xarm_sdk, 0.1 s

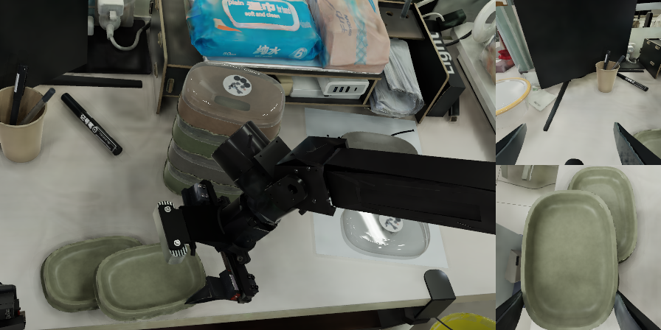R 282 49 49, -7 52 -85, 99 15 2, 82. L 244 328 142, 98 12 -13, 12 -99 -4, 88. Camera -105 192 772, 59 -27 -76, -17 -96 21
right.set_servo_cartesian([281.7, 48.9, 48.6, 178.9, -31.6, 99.3])
right.set_gripper_position(795)
left.set_servo_cartesian([243.7, 328.4, 142.4, -162.3, -82.4, -10.6])
left.set_gripper_position(850)

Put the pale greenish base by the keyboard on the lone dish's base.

right.set_servo_cartesian([278.7, 57.1, 47.6, 178.9, -31.7, 99.8])
right.set_gripper_position(689)
left.set_servo_cartesian([243.7, 328.3, 142.6, -162.3, -82.4, -10.6])
